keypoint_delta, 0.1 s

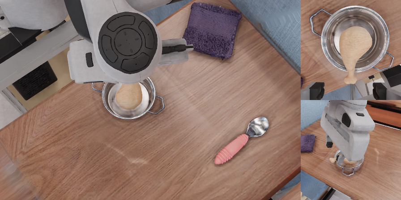R -39 708 321, -5 94 34, -99 0 -15, 63. Camera 780, 0 94 33, 100 0 0

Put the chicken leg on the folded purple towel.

R497524509474500496524499504
